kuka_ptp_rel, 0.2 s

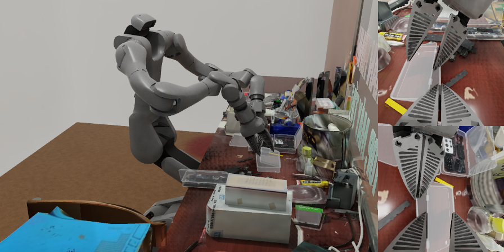R joints -21 -48 -78 -125 3 -59 45, 292 -16 59, 40 32 -86, 89 10 45, 50. L joints 62 48 31 -112 -16 44 -57, 242 34 30, 17 -68 -71, -97 -25 0, 2. Base. Camera 592 -1737 796, -33 88 -34, 94 35 0

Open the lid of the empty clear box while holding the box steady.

R: PTP_REL {A1 2.26, A2 0.92, A3 0.39, A4 1.02, A5 0.75, A6 -0.37, A7 2.39}
R: GRIP(41.2)
L: PTP_REL {A1 -0.01, A2 0.03, A3 0.08, A4 0.14, A5 -0.02, A6 -0.15, A7 0.04}
L: GRIP(0.0)
